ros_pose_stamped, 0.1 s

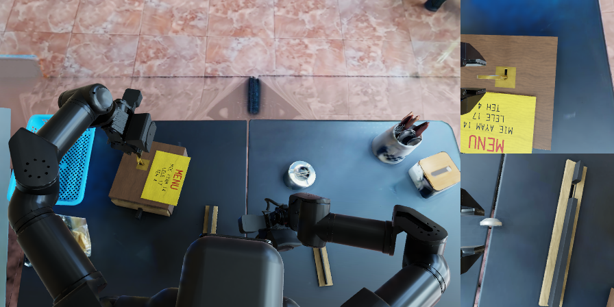R 274 -69 70, -10 43 -90, 97 23 0, 31. L 485 335 199, 0 0 -100, -9 -100 0, 25. Camera 40 -1 1257, 40 2 -92, 8 -100 1
right_pose: {position: {x: 0.2737, y: -0.0687, z: 0.0698}, orientation: {x: -0.604, y: -0.764, z: -0.141, w: 0.175}}
right_gripper: {position: 0.0312}
left_pose: {position: {x: 0.4848, y: 0.3349, z: 0.1987}, orientation: {x: -0.999, y: 0.047, z: 0.002, w: 0.000}}
left_gripper: {position: 0.0253}

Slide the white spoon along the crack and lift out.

right_pose: {position: {x: 0.2665, y: -0.0651, z: 0.0669}, orientation: {x: -0.599, y: -0.769, z: -0.140, w: 0.176}}
right_gripper: {position: 0.0320}
left_pose: {position: {x: 0.4849, y: 0.3350, z: 0.1988}, orientation: {x: -0.999, y: 0.048, z: 0.002, w: 0.000}}
left_gripper: {position: 0.0255}
